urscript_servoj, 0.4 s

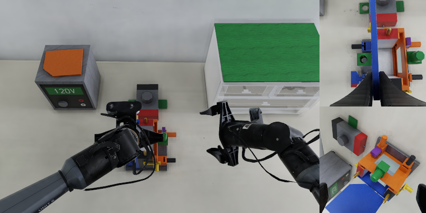R joints 13 76 -53 38 43 59, 304 -129 222, 41 52 -75, -79 -20 -58, 99. L joints -52 88 -73 26 62 -60, 288 81 228, 49 1 -87, 2 -100 0, 6. Camera 4 4 865, 51 0 -86, 1 -100 0
servoj([0.2319, 1.3328, -0.9294, 0.6619, 0.7487, 1.0255]) # right
rq_move(0) # right
servoj([-0.9046, 1.5408, -1.2670, 0.4520, 1.0907, -1.0416]) # left
rq_move(240) # left

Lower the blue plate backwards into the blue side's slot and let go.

rq_move(1) # right
servoj([-0.9167, 1.5315, -1.2437, 0.4762, 1.0523, -1.0437]) # left
rq_move(255) # left
